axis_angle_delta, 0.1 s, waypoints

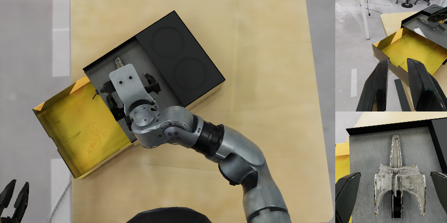R 357 70 113, 69 25 -68, 34 -94 0, 77. L 162 288 171, 90 -31 -30, -31 -95 3, 20. Camera 149 5 859, 19 -2 -98, -10 -99 0

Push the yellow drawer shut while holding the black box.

right position: -1.9 -0.6 0.6; rotation: 0.51 0.50 -0.70 1.0; gripper: 7.8
left position: 1.5 0.3 -1.5; rotation: 0.28 0.96 0.00 1.3; gripper: 0.0
